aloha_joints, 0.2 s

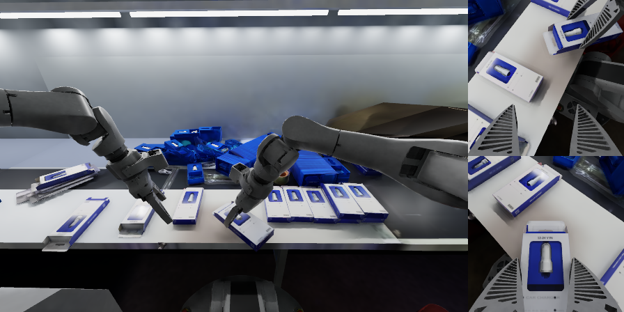R joints -15 -35 -76 -101 114 -64 -45, 266 20 77, 28 28 -92, 70 -71 0, 97. L joints -37 72 133 -111 -55 46 -40, 245 267 134, 16 -30 -94, -88 -47 0, 110. Base. Camera -242 26 593, 89 1 -47, 1 -100 -1
[-0.643, 1.259, 2.315, -1.931, -0.968, 0.796, -0.697, 0.91, -0.270, -0.616, -1.326, -1.755, 1.988, -1.121, -0.782, 0.80, 0.000, 0.000, 0.000]

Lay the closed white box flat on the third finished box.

[-0.643, 1.259, 2.315, -1.931, -0.968, 0.796, -0.697, 0.93, -0.211, -0.669, -1.383, -1.764, 2.059, -1.058, -0.809, 0.78, 0.000, 0.000, 0.000]
